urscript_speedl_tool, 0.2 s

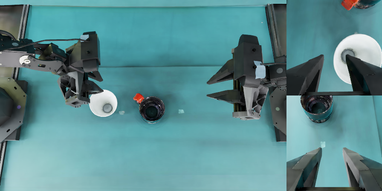R 154 502 155, -67 74 7, 8 -2 100, 26. L -126 564 187, 53 85 -4, 13 -12 -98, 28. Camera 680, -2 96 27, 100 2 0

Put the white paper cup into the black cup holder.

speedl(in_tool([-0.071, 0.002, -0.134, 0.05, 0.25, 0.04]), a=5) # right
rq_move(151) # right
speedl(in_tool([-0.023, -0.012, 0.056, -0.01, -0.29, -0.03]), a=5) # left
rq_move(153) # left
